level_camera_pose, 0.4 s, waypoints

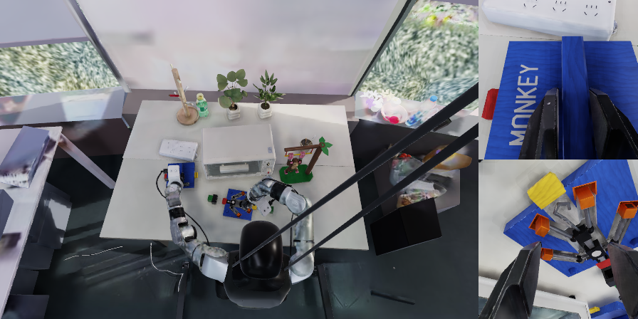R 28 1074 369, -24 97 7, -71 -12 -70, 50. L -284 1087 506, -6 60 80, 100 2 6, 18. Camera 1137, -1 88 47, 100 1 0
R507768342476597507429488430050 L429772377494560580600502506018

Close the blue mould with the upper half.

R511767340474596506407477473050 L428754359534550580593495464000
